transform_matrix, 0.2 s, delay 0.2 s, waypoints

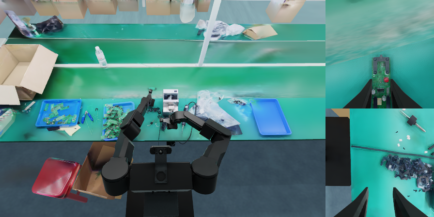R 406 -66 99, 0 34 -94, 100 1 0, 35. L 676 85 14, 48 -12 -87, -26 -97 -1, 25. Camera -109 6 1281, 49 -2 -87, -1 -100 2
right matrix: -0.010 1.000 -0.005 0.406 0.942 0.011 0.336 -0.066 0.336 -0.001 -0.942 0.099; gripper: 0.035
left matrix: 0.840 -0.260 0.477 0.676 -0.232 -0.966 -0.117 0.085 0.491 -0.012 -0.871 0.014; gripper: 0.025

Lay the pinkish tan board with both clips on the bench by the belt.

right matrix: -0.006 1.000 -0.003 0.407 0.938 0.007 0.346 -0.067 0.346 0.000 -0.938 0.099; gripper: 0.036
left matrix: 0.846 -0.249 0.471 0.676 -0.220 -0.968 -0.117 0.085 0.485 -0.005 -0.874 0.014; gripper: 0.018
